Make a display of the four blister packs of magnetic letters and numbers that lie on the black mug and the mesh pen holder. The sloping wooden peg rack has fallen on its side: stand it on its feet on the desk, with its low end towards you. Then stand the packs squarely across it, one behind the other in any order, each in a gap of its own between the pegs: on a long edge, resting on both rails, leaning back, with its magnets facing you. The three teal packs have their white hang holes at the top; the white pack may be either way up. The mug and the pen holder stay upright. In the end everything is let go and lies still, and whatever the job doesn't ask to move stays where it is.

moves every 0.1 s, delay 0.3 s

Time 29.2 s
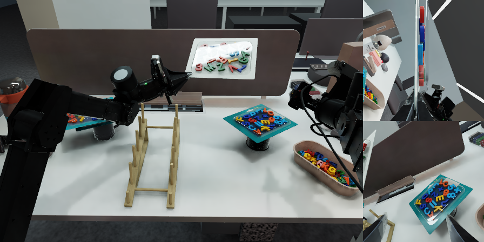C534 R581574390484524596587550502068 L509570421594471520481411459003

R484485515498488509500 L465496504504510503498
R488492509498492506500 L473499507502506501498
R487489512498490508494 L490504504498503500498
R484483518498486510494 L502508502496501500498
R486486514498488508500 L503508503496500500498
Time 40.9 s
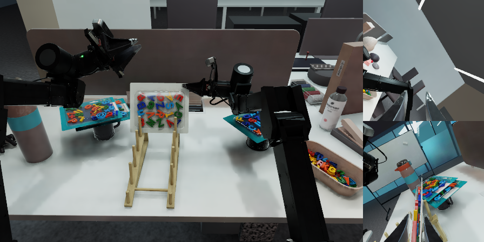C534 R507589438401493507503545589016 L479545402594467511479419445021

hold
hold
hold
hold
hold
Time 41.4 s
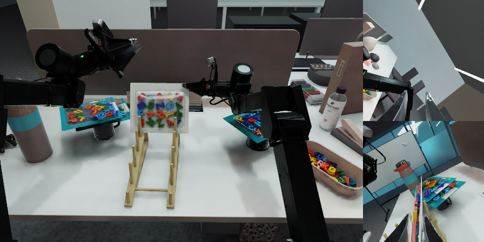C534 R507589438401493508504545589016 L479545402594467511479419445021

hold
R511501499500502500500 L511510501498497498500
R522501499500505500500 L522520503495494497500
R529501498500506500500 L530525504494493497500
R523501500500504500500 L520514502497494498500
R522495498501505500500 L519513502497493499500
R525490494501506500500 L523516502496491499500
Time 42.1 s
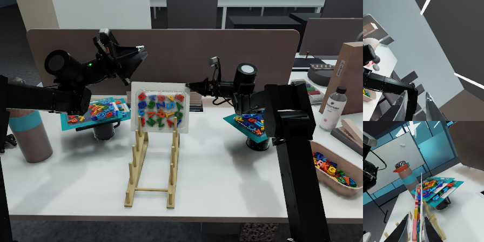C534 R513589438401493513508545589016 L486552403592466518479416450021

R531485493502508500500 L530521501494491499500
R525490497502506500500 L521515501496494500500
R522490497501506500500 L520514502497493500500
R523488494501507500500 L524518502495491500500
R529482493502508500500 L532524500493491500500
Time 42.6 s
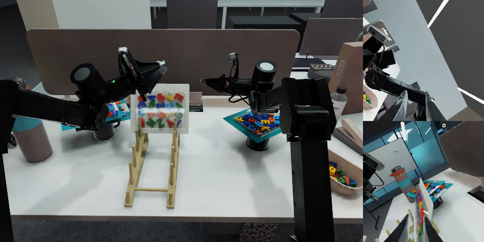C534 R525582436403492522517542589016 L497561403589467531483412456021

R523487496501506500500 L522518500495493501500
R521490496500506501500 L520517501495492501500
R523489493500507501500 L524519501494491500500
R529483492501508500500 L532524499493491501500
R523486495501507500500 L523518499495494501500
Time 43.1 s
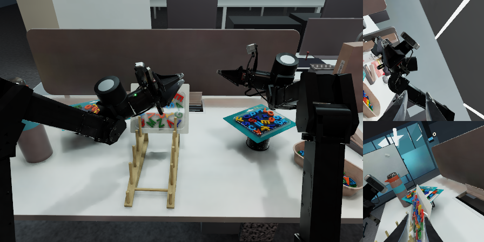C534 R535575433405492531526539588016 L507569404584470546488408462021

R521489495500507501500 L520516500495493501500
R523490494500507501500 L524516499495491500500
R529484492501508500500 L531522497493491501500
R522488495500507500500 L523516497495494501500
R509498498499503501500 L520514499495493500505
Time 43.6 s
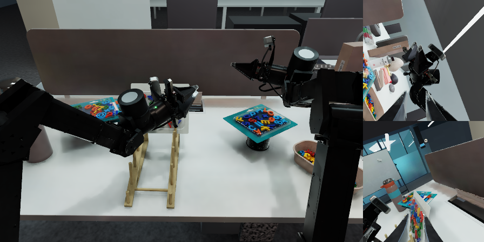C534 R547567429409490541535537586016 L519579405576477561493404472021

R501506501 L524516499495491500505
R500507502 L531523495493491500500
R500507503 L523517495494494500500
R500507503 L519515497494493500500
R500507503 L522516497494491499500
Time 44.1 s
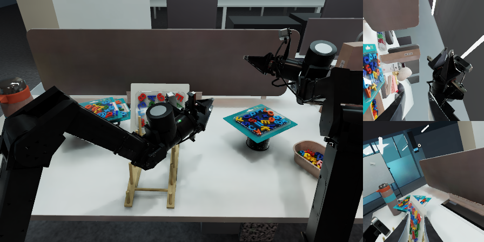C534 R553562427412489546541534585016 L533591403567486573498402483026

R500506502 L528522494492491499500
R500503501 L523519493494495500500
L516514496495495500500
L513511498496495499500
L514512497496495499500
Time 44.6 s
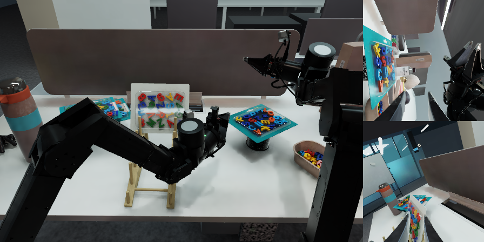C534 R553563428412490547540536584016 L542599400557493582500400492026

L514510495497497500500
L511507496498498500500
L509504497498498499500
L508504497
L508504497498499500500
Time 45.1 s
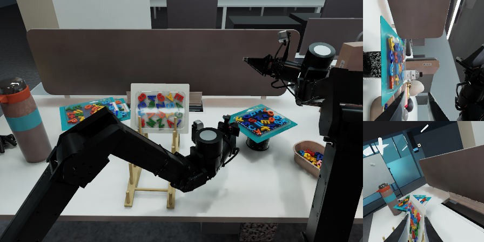C534 R553563428412489547541536584016 L547605400550497587500400497026

L508504497
L509503497499500500500
L507502497
L505500497
L504498498
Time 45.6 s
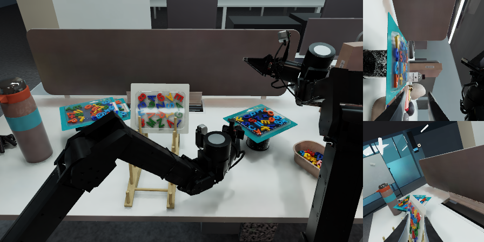C534 R553563428412489547541536584016 L549608400546500589500400499026

L504498498
L504498498
L504498498
L503498498
L502499499
hold
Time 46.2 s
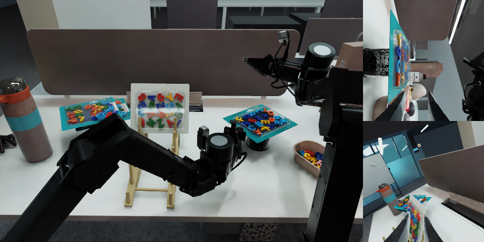C534 R553563428412489547541536584016 L550608399546500589500400500026

hold
hold
hold
hold
L504514504
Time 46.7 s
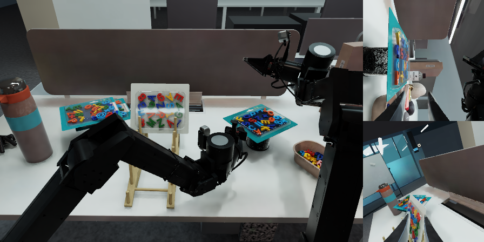C534 R553563428412490547541536584016 L550608399547500588500400500026

L509527507500499500500
L507524505
L507521508
L511518512501499497500
L512515514
L510507513
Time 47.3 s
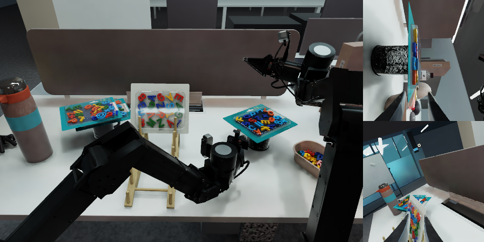C534 R553563428412489547541536584016 L555617402547500588500400500026

L510495514
L510495513
L509503512
L509504510
L507502509
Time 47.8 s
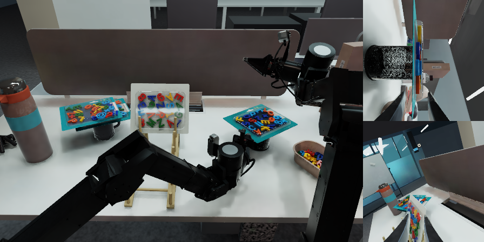C534 R553563428412489547541536584016 L560619408546498589498400499026

L505501507
L503501505
L501501503
L500500501500499501474
L500500501500499500474
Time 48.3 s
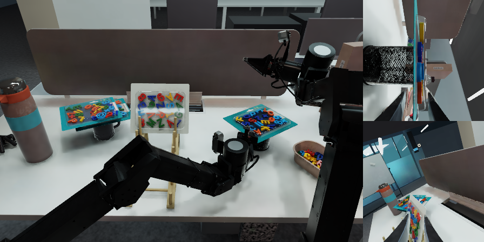C534 R553563428412489547541536584016 L563621411546499589499400500026

L499501501500499501487
hold
hold
hold
L500496500
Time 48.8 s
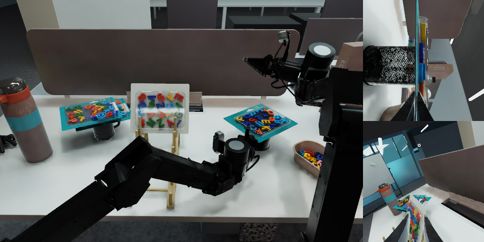C534 R553563428412489547541536584016 L563621411546500589501400500003

L500493500
L500482500
L500471500
L500462500
L500454500502500497498
L500463500502500496498
L500476499502500497498
L500488499
L500489499
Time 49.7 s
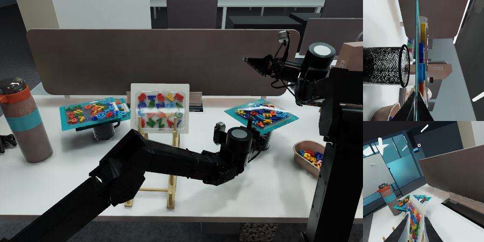C534 R553563428412489547541536584016 L563610412546502589502400501003

L500488499501500497498
L500488499501500497498
L500489499501500497498
L500491500
L500494500
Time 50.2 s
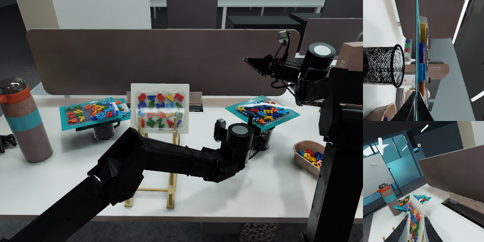C534 R553563428412489547541536584016 L563610411546502589503400501003

L499496500
L500497500
hold
hold
hold
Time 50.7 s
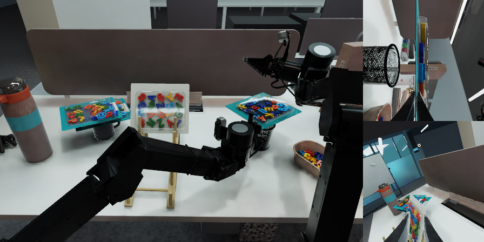C534 R553563428412489547541536584016 L563607411546500589500400500003

hold
R494492495495497504500
R487484489490494509500
R483479485487492512500
R482476483487492512500
R485475484488492512507 L489493505502503502498
R487477485489493511507 L478484511505505504498
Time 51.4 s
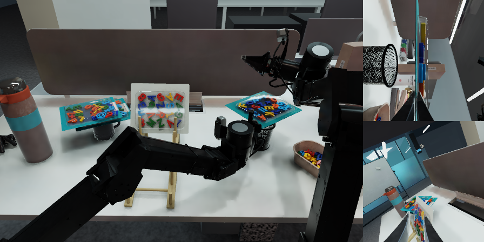C534 R549560426411486543532548582016 L563607411546500589500400500003

R490481489492495509500 L476478513506505504498
R491484490492495508500 L473473515507505503498
R492483489492495509500 L473477511507506505498
R492482488492495509500 L474478508507508506498
R495487492495497506500 L483485505505505504498
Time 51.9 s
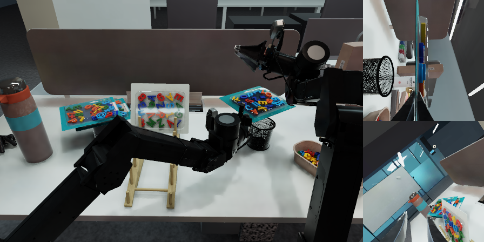C534 R543553420409479536515564575023 L554601416550498587504400495003

R498491496498499503500 L482484505505505503498
R501495499 L477484505506506504498
R501495499 L472479507507508505498
R501495499 L479482507506504503498
R501495499 L479485506506505503498
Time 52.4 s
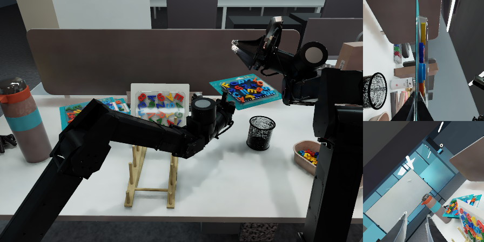C534 R540549417409475533506571570023 L545594419559496581509401488003

R501496499 L477489503507507505498
R500498500 L471485506508508505498
R500499500 L477485507506504503498
L477487505507505503498
L476491502507508504498
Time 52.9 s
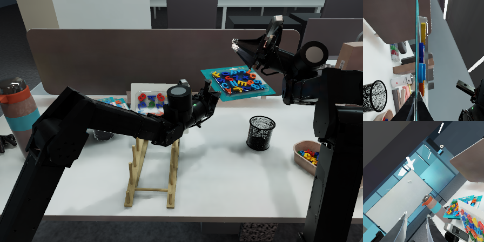C534 R540548417409475534506571571023 L532586423566492575513403479003

L468489505509510505498
L476490506507505503498
L477490502508506502498
L476492496509510503498
L470490498510512503498
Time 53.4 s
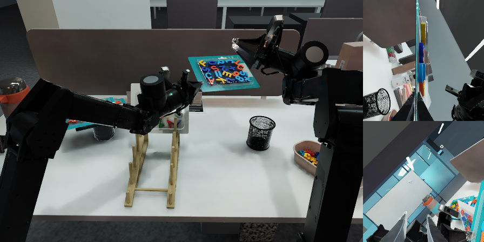C534 R540548417409474534506571571023 L518579428571488569514406469003

L463485500512511502498
L465485495512513502498
L475490492510512502498
L474490492510512502498
L471490492510513503498
